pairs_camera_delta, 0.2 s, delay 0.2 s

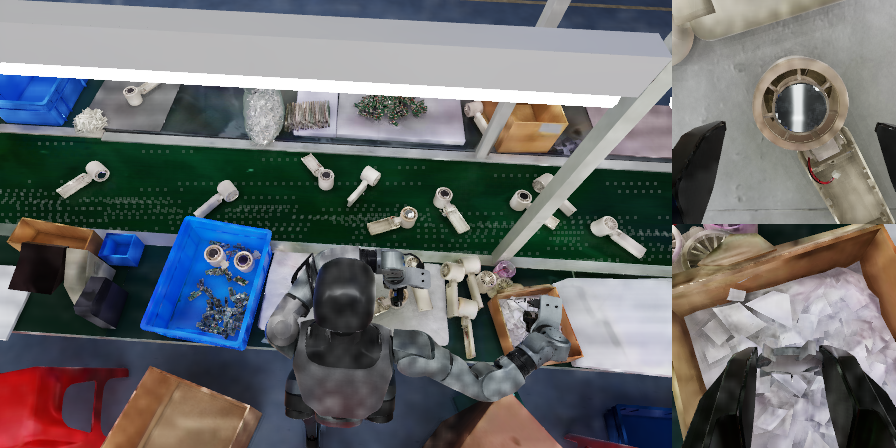R 533 247 1038, 20 -21 96, 97 20 -16, 31. L 173 190 1083, 20 52 83, -10 85 -51, 77. Camera 1108, 2 -50 -87

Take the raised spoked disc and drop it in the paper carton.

R: position x=+28 y=+40 z=+7 rotation rx=-7.6 ry=+3.6 rz=+11.0 grip=+27 | L: position x=-1 y=-2 z=+2 rotation rx=+0.6 ry=-0.5 rz=-0.2 grip=+1
